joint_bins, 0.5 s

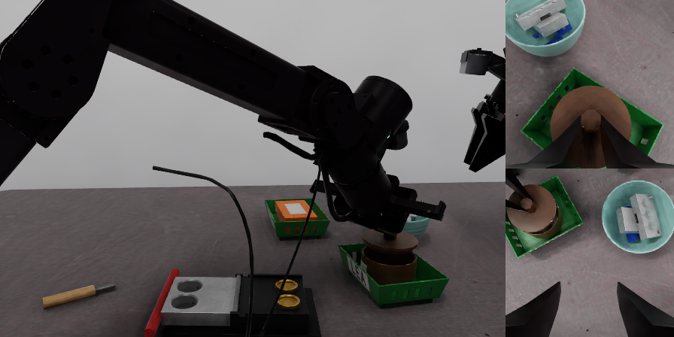R joints -19 111 106 -84 -25 -88, 373 -358 170, 15 39 -91, 93 -37 0, 49. L joints -62 133 111 -24 -11 -9, 324 -217 89, 48 -51 -72, -73 -68 0, 16. Camera -224 4 307, 97 -7 -23, -7 -100 0

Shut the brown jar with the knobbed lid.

128 128 128 128 128 128 135 128 131 125 132 128 128 4
